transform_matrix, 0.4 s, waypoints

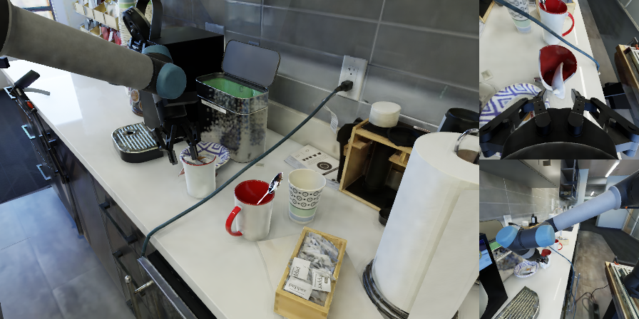R 610 96 80, -14 -57 -81, -99 4 14, 54. Camera 227 -560 545, 56 63 -53, 75 -66 1
matrix: 0.048 -0.989 -0.139 0.610 -0.823 0.040 -0.567 0.096 0.567 0.142 -0.812 0.080; gripper: 0.054

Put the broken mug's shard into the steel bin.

matrix: 0.070 -0.990 -0.124 0.609 -0.821 0.013 -0.571 0.086 0.567 0.142 -0.811 0.059
